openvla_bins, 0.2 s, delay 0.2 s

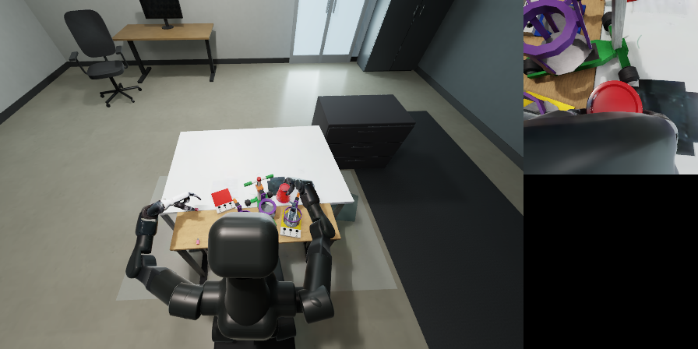R 143 91 1246, -60 58 56, -15 -76 63, 63, tips -55 81 168, -60 160 179, -50 91 113, -69 94 108, -86 95 101. L -347 160 1090, 68 61 42, 41 -78 47, 52, tips -5 110 153, -4 183 159, 16 107 102, 27 112 103, 43 113 105. Camera 1141, 0 -63 -78

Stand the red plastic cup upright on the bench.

128 128 128 128 128 128 181 128 128 128 128 128 128 128 128 128 128 128 128 128 128 128 128 128 128 128 128 128 171 128 128 128 128 128 128 128 128 128 128 128 128 128 128 128
